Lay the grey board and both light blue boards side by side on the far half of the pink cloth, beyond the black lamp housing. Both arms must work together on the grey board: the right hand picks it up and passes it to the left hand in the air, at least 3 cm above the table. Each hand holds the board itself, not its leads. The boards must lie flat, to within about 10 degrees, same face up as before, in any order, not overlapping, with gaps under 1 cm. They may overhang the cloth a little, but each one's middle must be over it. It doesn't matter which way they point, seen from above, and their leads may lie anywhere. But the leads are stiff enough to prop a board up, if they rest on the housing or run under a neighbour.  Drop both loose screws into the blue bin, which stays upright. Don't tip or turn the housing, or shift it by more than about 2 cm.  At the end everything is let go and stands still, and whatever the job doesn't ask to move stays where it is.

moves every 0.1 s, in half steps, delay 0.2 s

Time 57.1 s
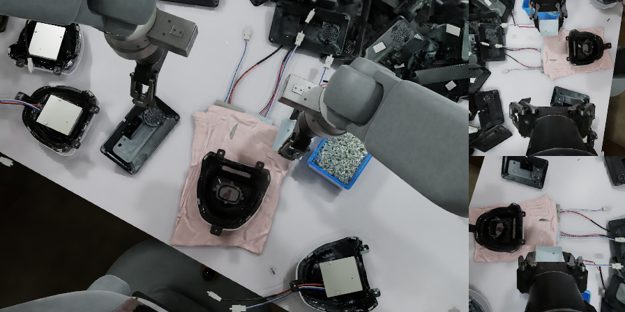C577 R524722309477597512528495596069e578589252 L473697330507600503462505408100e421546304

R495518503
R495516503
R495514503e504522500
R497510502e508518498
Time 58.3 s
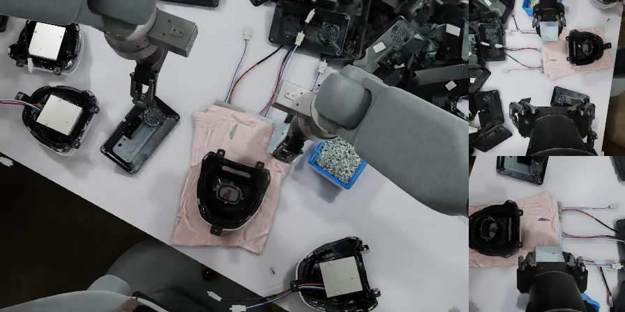C577 R522729309477597512528495596069e578596253 L473697330507600503462505408100e421546304

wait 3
R498504501
R497508502
R497508502
R498508501
R500510500
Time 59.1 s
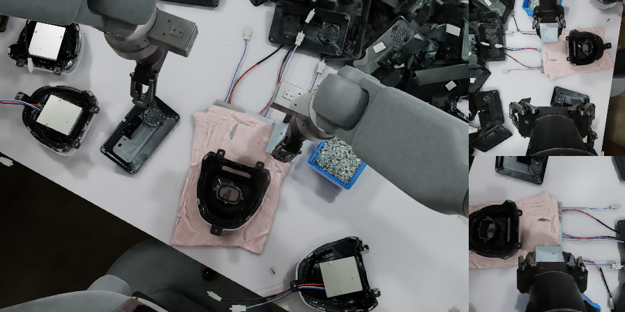C577 R522730309477597512528495596069e578597254 L473697330507600503462505408100e421546304

R500508500
R500506500
R502504499e507514496
Re508512493
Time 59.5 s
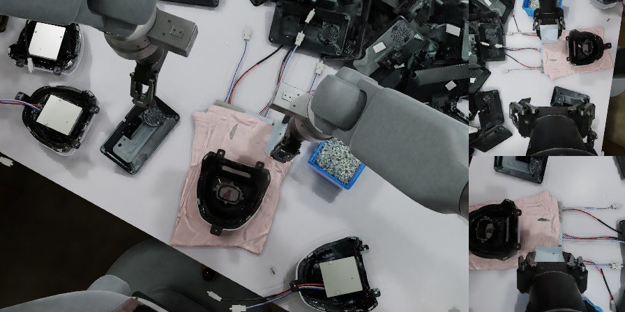C577 R521732310477596512528495596069e578598254 L473697330507600503462505408100e421546304

hold
R500500500500498500514
R502500499500498500509
R502500499500500500507
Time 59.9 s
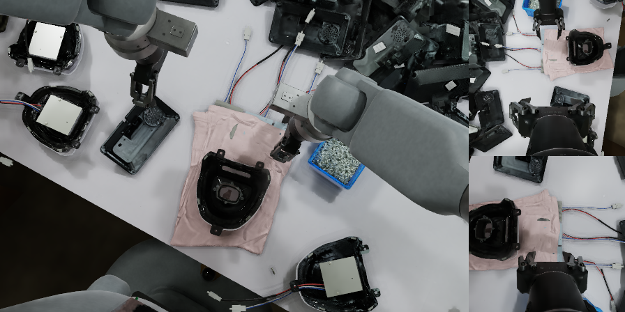C577 R521732310477596512528495596070e578599254 L473697330507600503462505408100e421546304

hold
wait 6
R503468498
R505436497
R510404497500502500460
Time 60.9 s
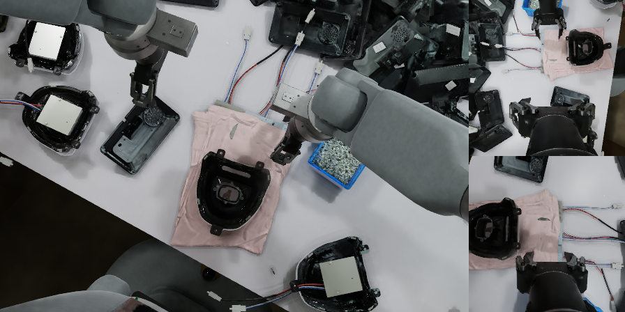C577 R522731309477597512528495596077e579598253 L473697330507600503462505408100e421546304

R509394488499504498460
R505402465496512493460
R499412441492520491467
R491446427493518492479
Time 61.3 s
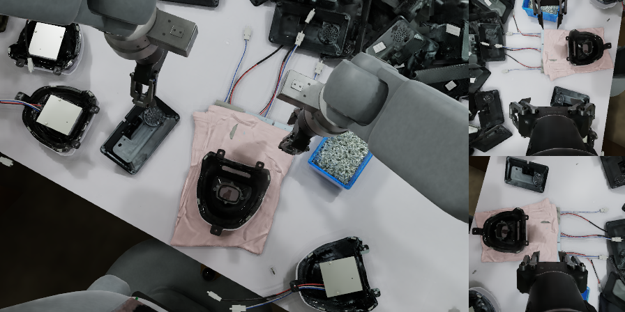C577 R524714306479597511531496595042e582587247 L473697330507600503462505408100e421546304

R490472430496516493490
R487486424493514492500e484448488
R488492429493514492500e466432501
R495500430492514491500
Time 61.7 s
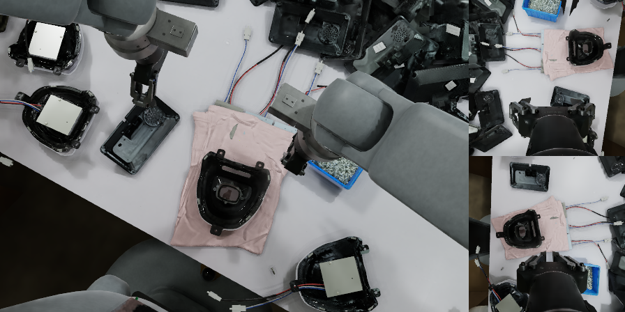C577 R522704293486599509545499589016e584578240 L473697330507600503462505408100e421546304

R496504427492514491500
R493502426492516491500e468458504
R493502426492518491500e465458508
R495502443493514492500
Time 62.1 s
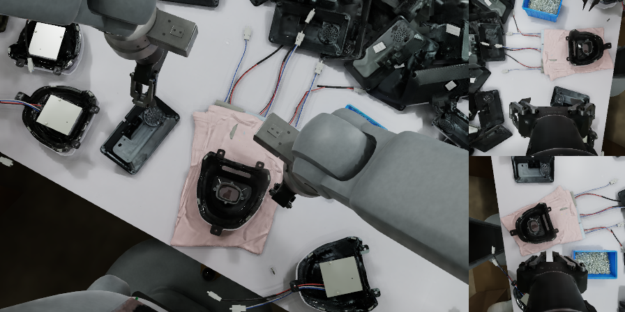C577 R519704279492600505556500583016e580568240 L473697330507600503462505408100e421546304

R494506441492516491500
R495508434491522489500e451466523
R494504453493510492500e444460522
R504508463494510490500
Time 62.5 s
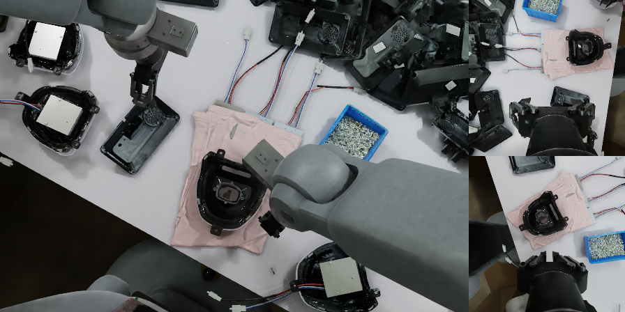C577 R517704266498600500568501573016e574563241 L473697330507600503462505408100e421546304

R500516454491522489500
R497524446489524488500
R499530453489524488500
R500532463491522489500
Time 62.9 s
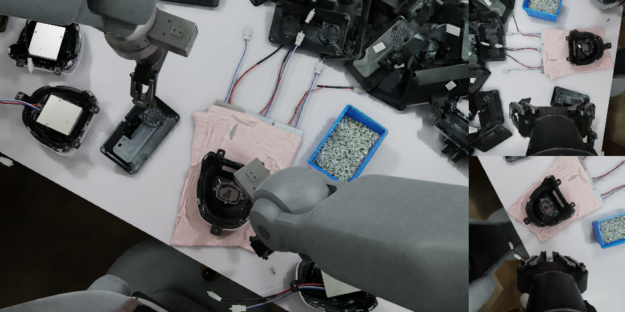C577 R516707257505600494577500563016e566560247 L473697330507600503462505408100e421546304

R501534469492518491500e515552526
R502534478494510494500e538564515
R494534481
R498530488
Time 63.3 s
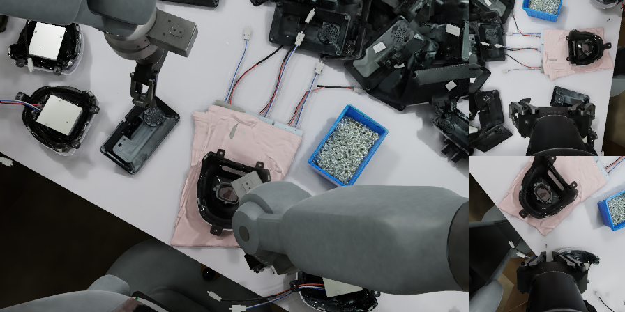C577 R516713251511598487585497552016e563566253 L473697330507600503462505408100e421546304

R504528491e531548501
R503526494e536552498
R496526493
R498524497
